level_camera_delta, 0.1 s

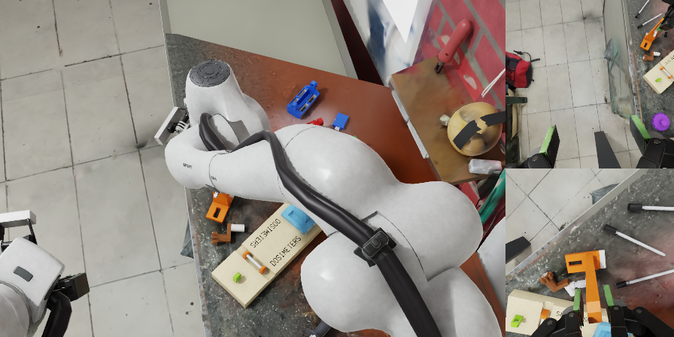R -70 1088 630, 0 100 0, 34 0 94, 29. L -301 806 282, -9 88 47, 97 -3 24, 88. Camera 1208, 0 86 51, 100 0 0

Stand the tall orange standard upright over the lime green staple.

R500504500500500500501
